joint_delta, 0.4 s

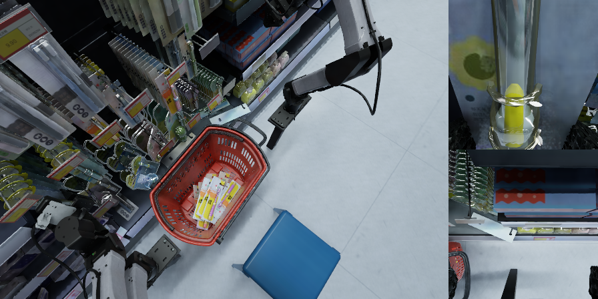R joints -23 62 91 -92 -11 -21, 190 -443 729, 48 0 -88, 0 -100 0, 94. L joints -4 53 7 36 -12 -8, 313 410 580, 98 13 -16, 15 -98 11, 57. Camera -117 162 1239, 24 -27 -93, -75 -66 0

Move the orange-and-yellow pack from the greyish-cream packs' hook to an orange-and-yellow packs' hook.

L502493510490511504527
